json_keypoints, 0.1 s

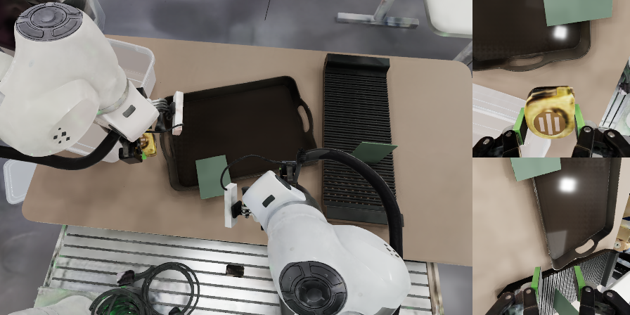R 361 -82 268, 60 1 -80, 79 13 60, 42. L 405 238 291, 0 1 -100, -96 -27 -1, 59. Camera 162 -2 889, 36 4 -93, 11 -99 -1
{"right": {"points": [288.5, -83.1, 363.9, 336.7, -86.1, 249.7, 385.5, -77.7, 286.9]}, "left": {"points": [403.9, 237.1, 410.7, 366.3, 227.3, 290.5, 442.7, 248.9, 291.0]}}

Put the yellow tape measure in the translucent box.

{"right": {"points": [243.6, -35.0, 333.6, 313.2, -30.8, 231.1, 353.5, -22.2, 277.7]}, "left": {"points": [457.9, 280.5, 412.5, 439.0, 277.8, 292.4, 477.4, 283.7, 292.5]}}
